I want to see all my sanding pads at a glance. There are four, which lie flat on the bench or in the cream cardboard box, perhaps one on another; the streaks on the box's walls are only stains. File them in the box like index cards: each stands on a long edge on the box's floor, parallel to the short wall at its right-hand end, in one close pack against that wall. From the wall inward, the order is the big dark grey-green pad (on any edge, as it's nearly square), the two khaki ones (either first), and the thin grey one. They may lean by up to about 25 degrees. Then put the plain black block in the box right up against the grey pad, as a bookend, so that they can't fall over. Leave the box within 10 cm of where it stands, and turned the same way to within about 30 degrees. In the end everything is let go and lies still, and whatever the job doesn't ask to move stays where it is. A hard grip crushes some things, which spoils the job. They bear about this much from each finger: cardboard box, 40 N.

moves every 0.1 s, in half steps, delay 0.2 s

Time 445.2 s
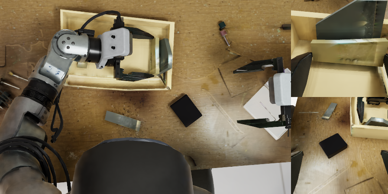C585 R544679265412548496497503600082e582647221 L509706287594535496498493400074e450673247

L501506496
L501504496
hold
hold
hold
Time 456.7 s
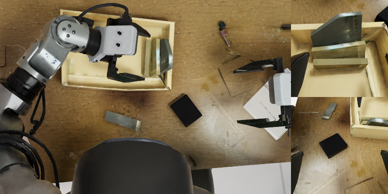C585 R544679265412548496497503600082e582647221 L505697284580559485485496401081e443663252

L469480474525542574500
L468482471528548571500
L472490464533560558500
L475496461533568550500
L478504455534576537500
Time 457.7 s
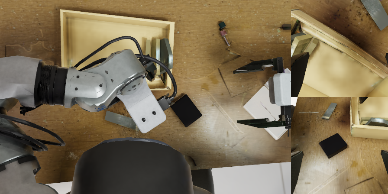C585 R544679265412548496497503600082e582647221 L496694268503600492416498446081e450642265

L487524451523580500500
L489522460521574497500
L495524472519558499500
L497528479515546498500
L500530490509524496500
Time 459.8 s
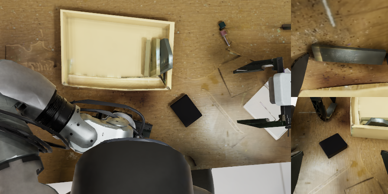C585 R544679265412548496497503600082e582647221 L493711254504599515403501525081e452646265

L497506497498500501481
L497506495496500501488
L497504497498500500491
L499504498498500500491
L499504498498500500491
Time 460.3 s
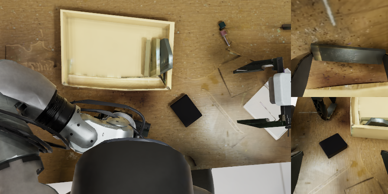C585 R544679265412548496497503600082e582647221 L494711254504599515403501525073e452646265

L497506497
L497506497
L499504498
L499504498
L499504498
L499506498
L499504498
L499504498
L499504498
L499504498
L499504498
L499504498
L499504498
L499486496
L501468494
L502432499487488503490
L503408505476474506490
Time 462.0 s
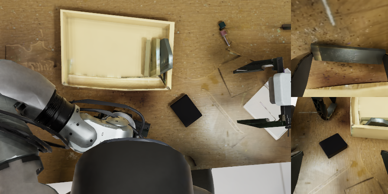C585 R544679265412548496497503600082e582647221 L494710254505599515403501525073e452645265

L503416519461452507490
L506434524456438503490
L510460542455426499490
L513474549456422495490
L514486551455420489490
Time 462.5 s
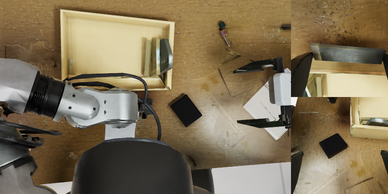C585 R544679265412548496497503600082e582647221 L493696258499600498400499501073e449636265

L514488553456420485490
L515488555460420478490
L516486558463420474490
L518484560467420469490
L520482561472420464490
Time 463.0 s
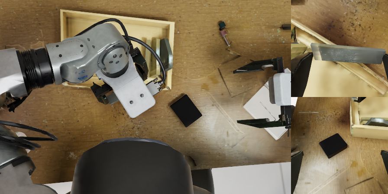C585 R544679265412548496497503600082e582647221 L495695268514594469416494446073e446639264

L519482563477422459490
L519482563480424458490
L520488561486430455490
L516494558491434454490
L511510548496446458490
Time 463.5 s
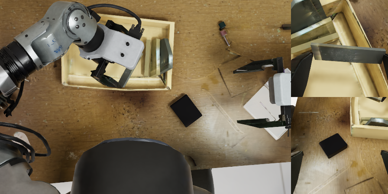C585 R544679265412548496497503600082e582647221 L497695280557576469462492408073e441646259

L510520542500456459490
L507522531501470469490
L507516520502480476490
L504502516501488486490
L503494511502492490490
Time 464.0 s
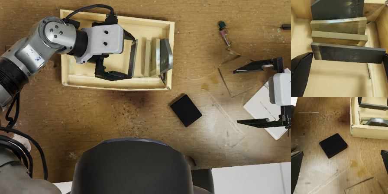C585 R544679265412548496497503600082e582647221 L499702285581558489493491401073e438655253

L503486511503496495490
L504488509
L504486509
L504486509
L502488507
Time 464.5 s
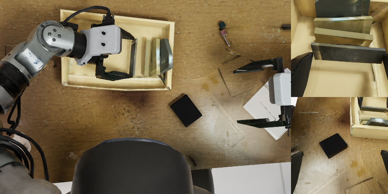C585 R544679265412548496497503600082e582647221 L499704286583555492496491400073e438657253

L501492504
L500496502
hold
hold
hold
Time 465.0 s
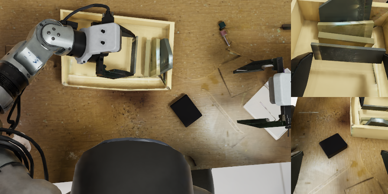C585 R544679265412548496497503600082e582647221 L499702287584554493497492400073e438657253

L505510503501500496490
L511520507
L515530506501498494490
L516534500
L516530496499500498490
L514524495
L508518494
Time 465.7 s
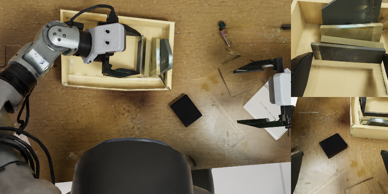C585 R544679265412548496497503600082e582647221 L502705288586550494497494400073e441660253

L504514491
L502512492498502501514
L502510490498502501510
L500510492498502501508
L500510492
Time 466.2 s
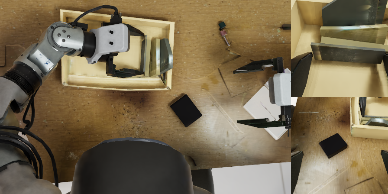C585 R544679265412548496497503600082e582647221 L504707288587549495498494400077e443662253

L500508494
L499506496
L501502496
hold
hold
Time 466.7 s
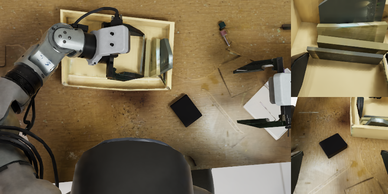C585 R544679265412548496497503600082e582647221 L504708288586550494497493400081e443662253

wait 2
R494506499500494492500 L492494500
R489510495500490485500 L485488502
R476524488500480469500 L475474502
R469534484500474459500e503464528 L470460503
R460544480504464443493e500464539 L459438506
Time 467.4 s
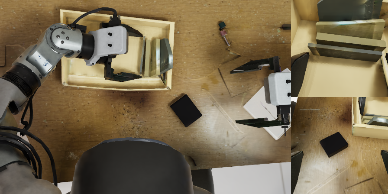C585 R543680265414551494495502600082e582647221 L503708287586550494497493400081e442661253

R457554473506458435493 L450424510500496498500
R454558470513456431492 L420420515503486505500
R459556475519456431495 L403422517504480509500
R466554481526460436495 L397428499504482516500
R472552489529462441500 L398430480503484519500
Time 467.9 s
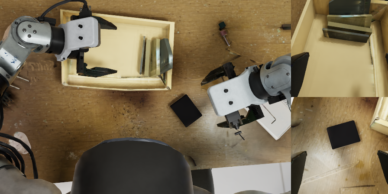C585 R532688261449583479465502594073e580642232 L488696289584554499503493400081e432651248

R485556494526474453500e462514563 L407442458502488523500
R489558501523480465500e465512551 L414452448502488523500e470430422
R500552500513490481500 L433466448501492521500e484440434
R498540500508494492500 L445468457501494519500
R501522504 L460470478505496514500
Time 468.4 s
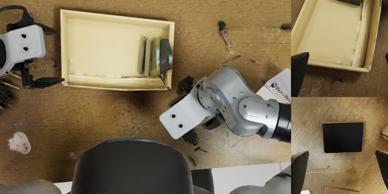C585 R526698260485598488444502583070e573646246 L464685282572569509516496401081e422635235

R497510503 L468482482501494511500
R498504501 L484490492
R496502501e498492508 L490494498
R496502501e498492508 L496498501
R496500499 L494500500
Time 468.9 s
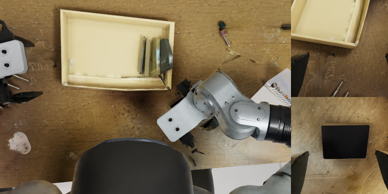C585 R526702260488599490444501583070e572648246 L457680277564576512519499402081e422627227

L494500500
L494500500
L496498501
L496498501
hold
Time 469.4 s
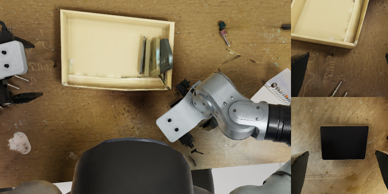C585 R526702260488599491443501582070e571647247 L457680276565576511519499402081e422626227

hold
hold
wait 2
R500512500
R502522500
R502530500
